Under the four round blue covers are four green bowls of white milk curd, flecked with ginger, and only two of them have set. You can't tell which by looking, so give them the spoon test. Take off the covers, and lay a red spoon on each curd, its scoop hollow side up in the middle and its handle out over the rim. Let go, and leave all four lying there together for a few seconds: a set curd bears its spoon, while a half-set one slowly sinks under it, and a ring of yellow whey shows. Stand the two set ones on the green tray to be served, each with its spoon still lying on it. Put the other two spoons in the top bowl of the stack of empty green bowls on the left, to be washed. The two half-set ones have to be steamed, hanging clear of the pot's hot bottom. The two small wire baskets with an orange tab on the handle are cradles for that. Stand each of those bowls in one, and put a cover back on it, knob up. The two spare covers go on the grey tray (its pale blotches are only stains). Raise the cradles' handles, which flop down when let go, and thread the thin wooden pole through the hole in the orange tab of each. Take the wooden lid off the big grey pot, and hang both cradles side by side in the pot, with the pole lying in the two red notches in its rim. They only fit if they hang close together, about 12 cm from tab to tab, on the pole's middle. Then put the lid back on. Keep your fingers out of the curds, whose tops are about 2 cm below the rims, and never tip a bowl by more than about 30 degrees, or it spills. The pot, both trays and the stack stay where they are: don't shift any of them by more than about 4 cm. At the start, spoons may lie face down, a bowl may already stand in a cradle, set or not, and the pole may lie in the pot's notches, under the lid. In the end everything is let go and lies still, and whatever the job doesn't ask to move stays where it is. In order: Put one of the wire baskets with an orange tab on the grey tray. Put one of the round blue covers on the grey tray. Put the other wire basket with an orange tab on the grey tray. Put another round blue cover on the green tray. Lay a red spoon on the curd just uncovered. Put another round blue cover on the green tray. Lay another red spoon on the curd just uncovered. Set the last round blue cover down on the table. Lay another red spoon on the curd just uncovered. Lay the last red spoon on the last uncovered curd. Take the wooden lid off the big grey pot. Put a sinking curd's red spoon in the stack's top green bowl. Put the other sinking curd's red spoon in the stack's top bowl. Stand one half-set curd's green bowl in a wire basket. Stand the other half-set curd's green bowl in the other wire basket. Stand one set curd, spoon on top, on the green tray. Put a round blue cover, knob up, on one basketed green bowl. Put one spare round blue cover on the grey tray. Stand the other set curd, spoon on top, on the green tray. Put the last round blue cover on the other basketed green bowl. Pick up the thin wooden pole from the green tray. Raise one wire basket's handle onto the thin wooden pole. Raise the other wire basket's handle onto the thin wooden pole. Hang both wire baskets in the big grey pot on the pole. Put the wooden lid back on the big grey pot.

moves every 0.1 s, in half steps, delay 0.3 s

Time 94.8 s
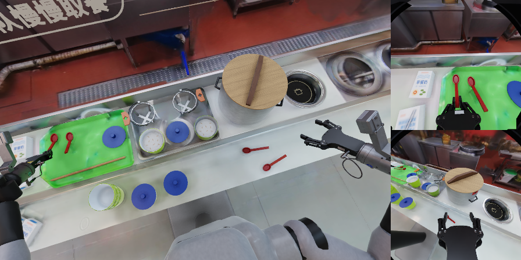C570 R597647302449558564577497564071e632658196 L340698295483577561596500527012e391640185

L501494502
L500494500
L500494502
L500494502
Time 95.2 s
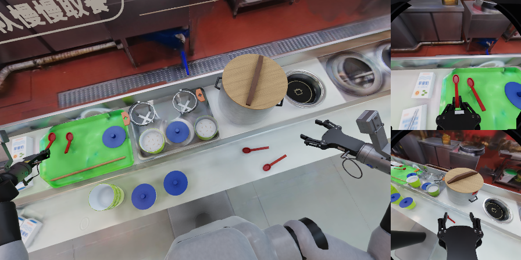C570 R597647302449558564577497564071e632658196 L339695295483577562596500527012e391639185

L500496502
L500496502
L500496502
L500496502
L501496502
L500496502
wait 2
L514492510502504499490e500498502
L553478534504518499490e499492504
L610460563508536500490e499484510
L663444580510554501490e499476514
L704436574510566502490e500468515
L728436552510572502490e501462513
L739442517505576503490e502458509
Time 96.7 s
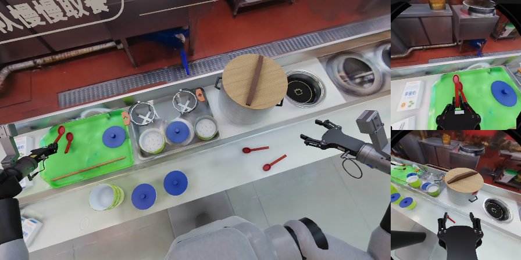C570 R597647302449558564577497564071e632658196 L354690303494574567600499510012e391637186

L732454480501576504490e503454505
L713466451497572505490e504454501
L679482430494564507490e505458497
L641492424492554506490e505464495
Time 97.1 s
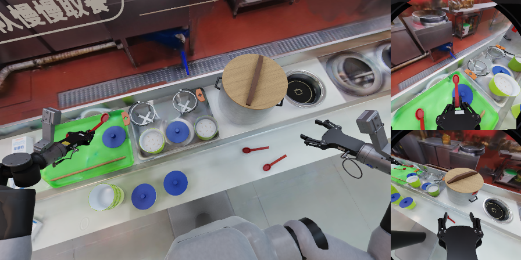C570 R597647302449558564577497564071e632658196 L399679310529571564591500459012e391630188

L598498432492540506490e506472493
L557498455495524505490e503482495
L521498481498510501490e501492496
L505500495
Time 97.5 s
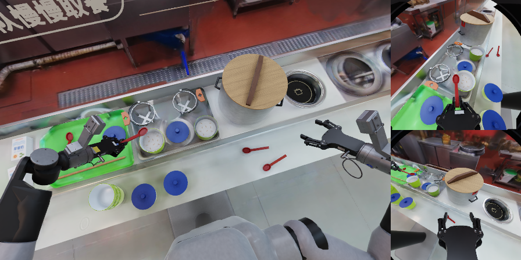C570 R597647302449558564577497564071e632658196 L432676297549575544566500425012e392622188

hold
hold
hold
L502512500
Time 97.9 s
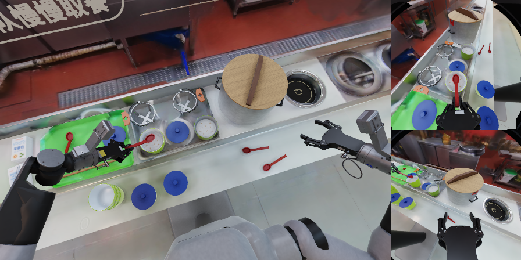C570 R597647302449558564577497564071e632658196 L437676293551577538560499420012e392621187

L502524499
L503524497
L501526496
L500528498
L501534496
L500524498
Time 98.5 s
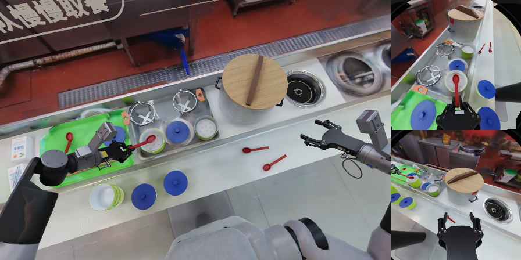C570 R597647302449558564577497564071e632658196 L437679293551577539560500420012e392621187

L500520498
L500518498
L500514498500500500514
L500508498500500500513
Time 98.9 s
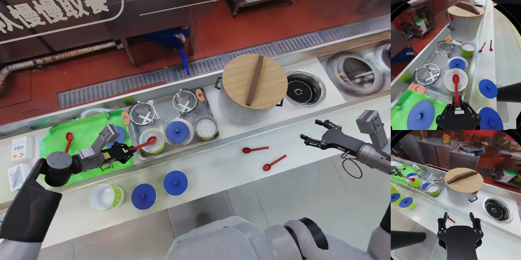C570 R597647302449558564577497564071e632658196 L437683293551577539560500420012e392622188

L500504498500498500511
hold
hold
hold
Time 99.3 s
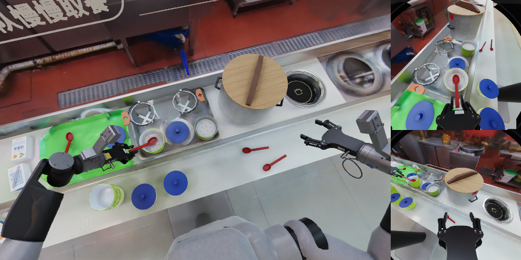C570 R597647302449558564577497564071e632658196 L437685293551577539560500420023e392622188

hold
L495492495
L490480491
L487472493
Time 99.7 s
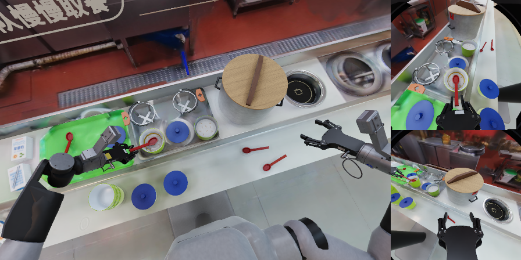C570 R597647302449558564577497564071e632658196 L437685293551577539561500421024e392623187

L489474495
L489476495
L487474495
L485470494
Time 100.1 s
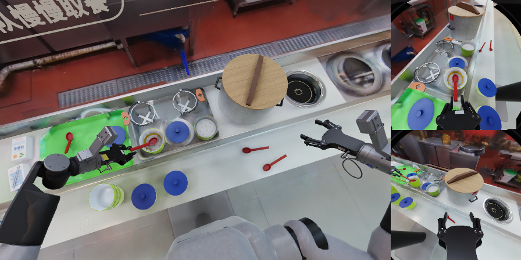C570 R597647302449558564577497564071e632658196 L436682291551577539561499421024e392623185

L488478497
L494488500
L496496501
L498496501
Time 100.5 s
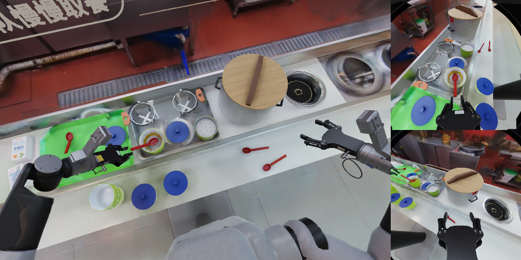C570 R597647302449558564577497564071e632658196 L434678290551577539561499421024e392623184

hold
hold
hold
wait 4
L502502490504502493500e498518485
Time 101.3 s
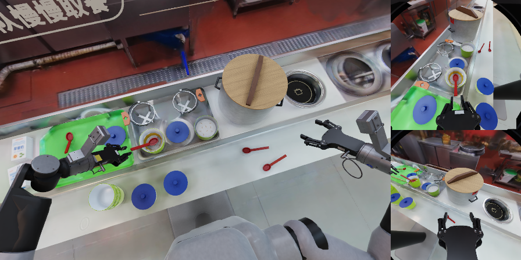C570 R597647302449558564577497564071e632658196 L433677290551577539561500421024e392624182

L500508469514504479500e499556446
L485514445520502470500e507576409
L475516444516498477500e513558415
L483512469506496491500e509524455
L499508489
L503504497
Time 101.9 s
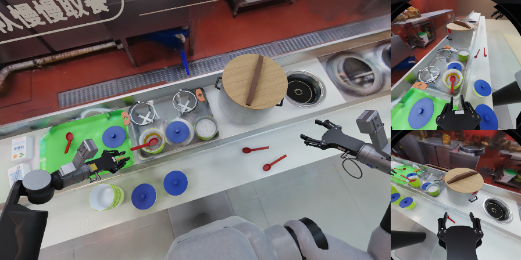C570 R597647302449558564577497564071e632658196 L432677284561564546559501419024e392632173

hold
hold
hold
L506522483499506504500e502504492
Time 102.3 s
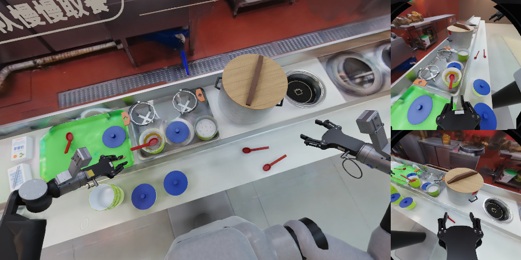C570 R597647302449558564577497564071e632658196 L431678281562562547560501420024e393635168

L515568440496518509500e508510475
L527614383490532516500e516512453
L533634343484542521500e522506437
L532616339483542518500e523494442
L524576382487528511500e519490459
L512532445493512502500e509492482
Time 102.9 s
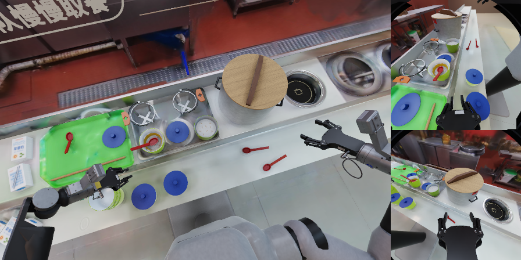C570 R597647302449558564577497564071e632658196 L433694266562570535545504411024e395636162

L504506484
L500500498
hold
hold
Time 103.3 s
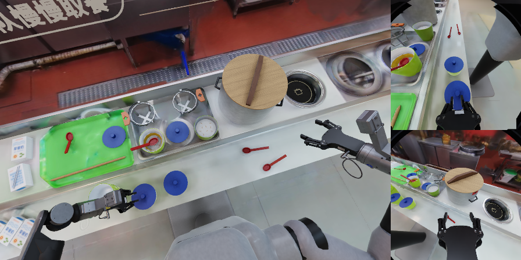C570 R597647302449558564577497564071e632658196 L437706247561577519530500404024e398635155

L508510502500500500517
L514520501500500500517
L519524499498500500511
L515518498
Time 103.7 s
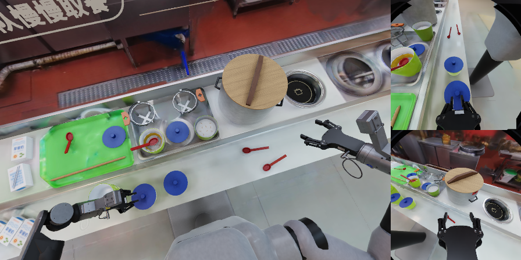C570 R597647302449558564577497564071e632658196 L437707247561576519530500404026e398635155

L513518499
L512518501
L514518501
L512516501
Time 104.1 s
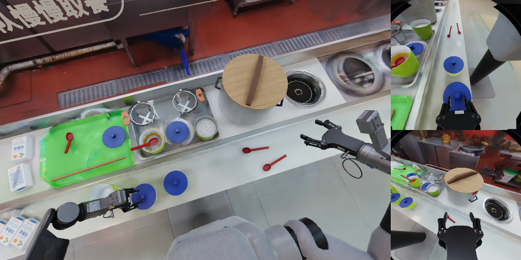C570 R597647302449558564577497564071e632658196 L439710248561577519530500405040e397635157

L509512498
L508510500
L508510500
L510512501
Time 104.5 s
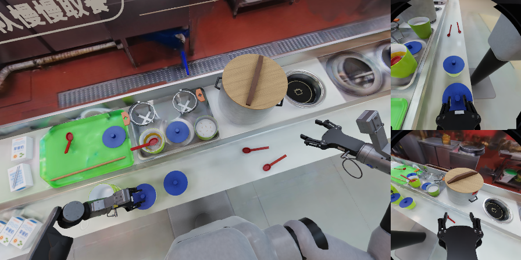C570 R597647302449558564577497564071e632658196 L441713248561577519530500405040e397635158

L508512500
L506508500
L504504499500500500460
L502502500500500500460
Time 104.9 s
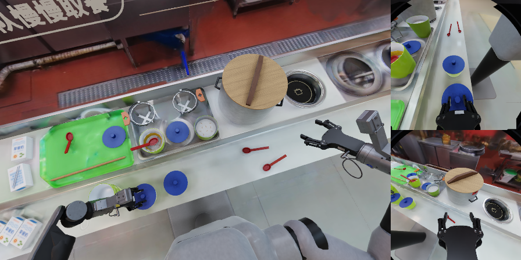C570 R597647302449558564577497564071e632658196 L442715249561577519530500405040e396635159

L502500499500500500473
L500500498500500500483
L500502498500500500483
L500502500500500500483
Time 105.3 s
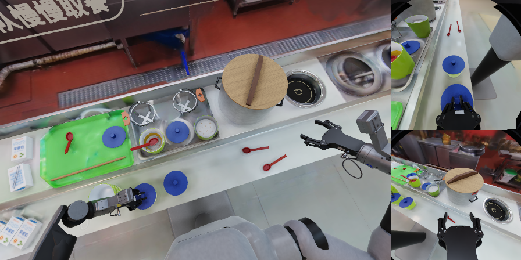C570 R597647302449558564577497564071e632658196 L443716249561576519530500405018e396635160

L500492500
L500482500
L502476500
L501476502
L501484502
L500492502
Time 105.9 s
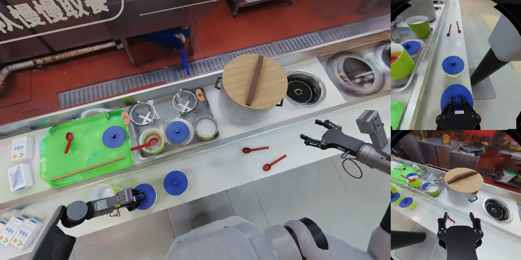C570 R597647302449558564577497564071e632658196 L443714248561577519530499405018e396635159

hold
hold
L482478529504492499490e499502504
L443430589514474493490e496504509
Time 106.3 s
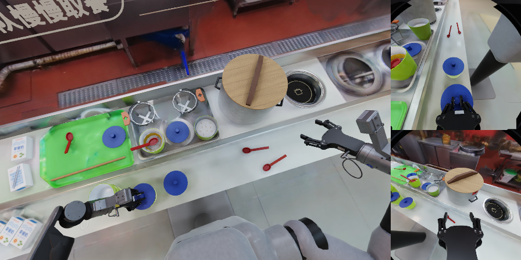C570 R597647302449558564577497564071e632658196 L443712248561577519530500405018e397635158

L407386631521460489490e494506515
L414392612520466493490e495504513
L457442555513484497490e499502506
L490484514
hold
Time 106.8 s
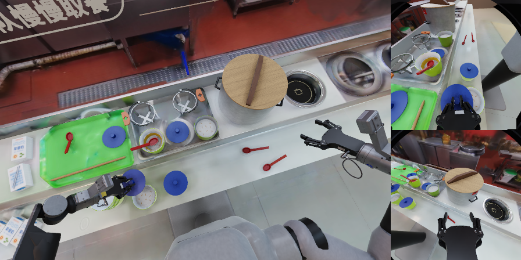C570 R597647302449558564577497564071e632658196 L432697265561570537547505412018e396636160

hold
hold
hold
L486500515498494500490e496500507
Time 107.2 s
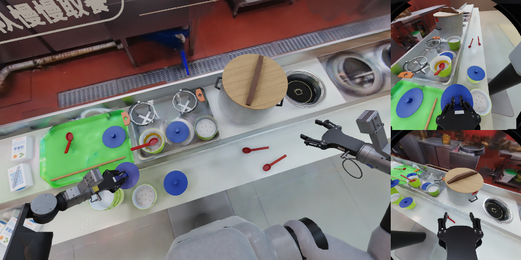C570 R597647302449558564577497564071e632658196 L428693269560568542551508414018e396636161

L450502551496476499490e492498525
L402506593495452497490e485496544
L362514614492436498490e481496559
L336524611488430499490e482496572
L331530596485430500490e485498575
L345532574485436502490e488500571
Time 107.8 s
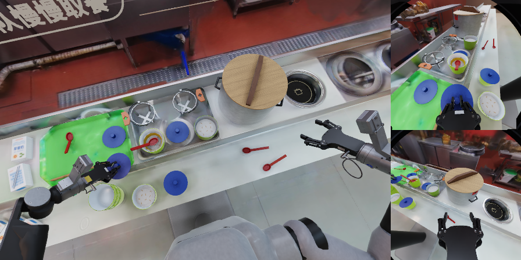C570 R597647302449558564577497564071e632658196 L415693282549569554571505429018e394636166

L381530548485452502490e494502558
L428520525489472501490e496502538
L471510509496488501490e498500516
L495504503
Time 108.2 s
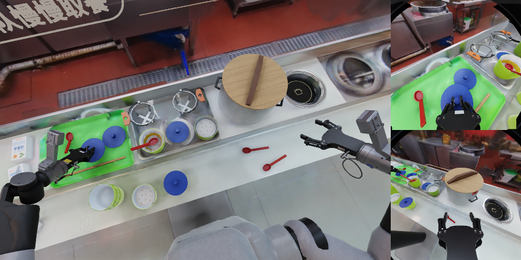C570 R597647302449558564577497564071e632658196 L383699299520574564595500469018e391635179

hold
hold
hold
hold
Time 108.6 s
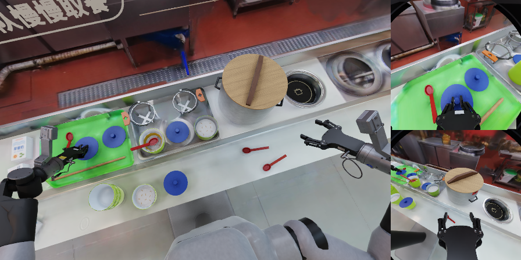C570 R597647302449558564577497564071e632658196 L376700301514576563598500478018e391635183

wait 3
L500512500
L500524500
L500526498
L499522496
L499520498
L497516497500500500519
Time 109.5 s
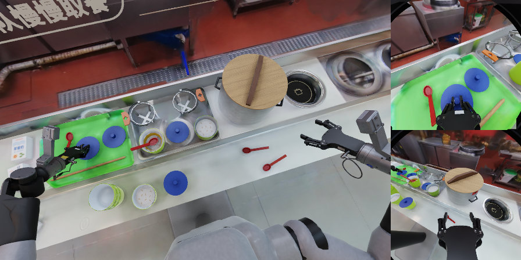C570 R597647302449558564577497564071e632658196 L377703302514576563598500478018e391636184

L499508498500500500519
L499504498500500500516
L499504498
L499504498
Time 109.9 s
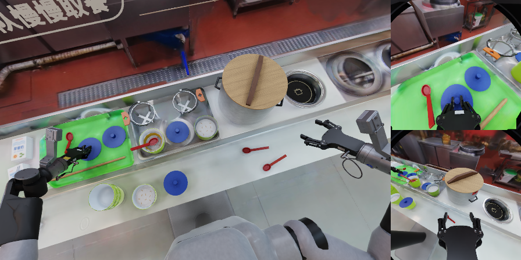C570 R597647302449558564577497564071e632658196 L377705301514576563598500478026e391636184

L499504498
L499504498
L496492491
L495480486
L496470484
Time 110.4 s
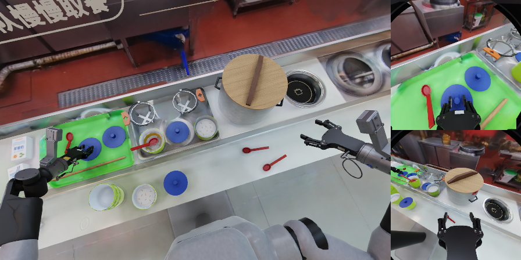C570 R597647302449558564577497564071e632658196 L377705301514576563597500478036e391636184

L498474491
L497474489
L497472487
L497468487
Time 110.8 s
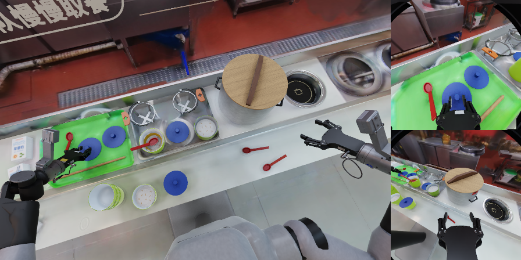C570 R597647302449558564577497564071e632658196 L376703299514577563598500478036e391636182

L500478492
L500488498
L500494500
L500496500
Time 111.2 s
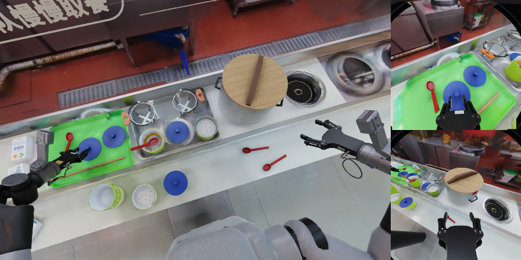C570 R597647302449558564577497564071e632658196 L376698296514577563598500478036e391635179

L500496500
hold
hold
hold
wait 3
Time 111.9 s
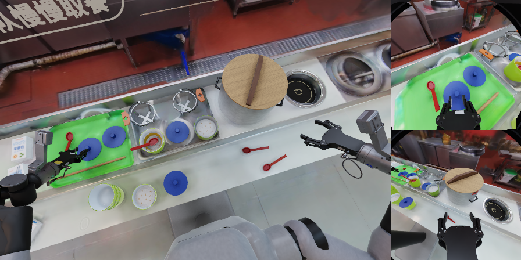C570 R597647302449558564577497564071e632658196 L376697296514576563598500478036e391635178

hold
L500500502e500500500
L501500504502496499500e501504496
L501500504507492498500e501508488
L500502502511488497500e503510478
L494498499514484495500e505510470
L487494493513480497500e506508468
L482490489513478499500e507502465
